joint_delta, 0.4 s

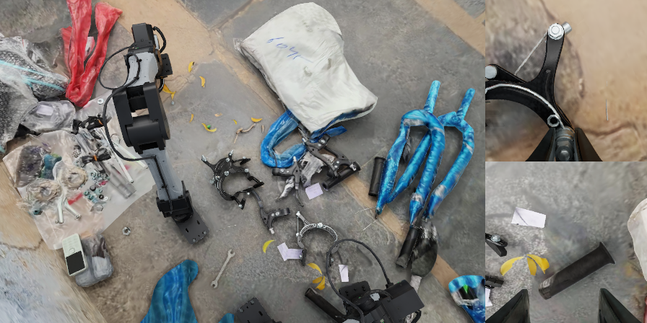R joints -9 73 63 -70 2 11, 231 -253 157, 16 -5 -99, -34 -94 0, 47. L joints 65 116 82 -33 -1 -3, 192 638 52, 15 36 -92, 93 -37 0, 14. Camera 67 -7 1068, 16 22 -96, 81 -59 0

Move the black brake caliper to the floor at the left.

R500500500500500500501 L501504506493501499526
